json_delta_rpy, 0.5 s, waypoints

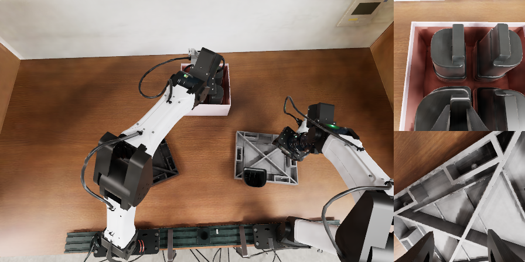R 283 -270 75, 20 24 -95, -59 -74 -31, 42. L 501 2 169, 65 -4 -76, -5 -100 1, 11. Camera 66 22 794, 37 -1 -93, -4 -100 -1

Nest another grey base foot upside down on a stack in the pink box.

{"right": {"position": {"x": 0.1, "y": 0.0, "z": 0.2}}, "left": {"position": {"x": 2.2, "y": -0.1, "z": -24.6}, "rotation": {"roll": 1.0, "pitch": 1.9, "yaw": 0.5}, "grip": 0.00}}
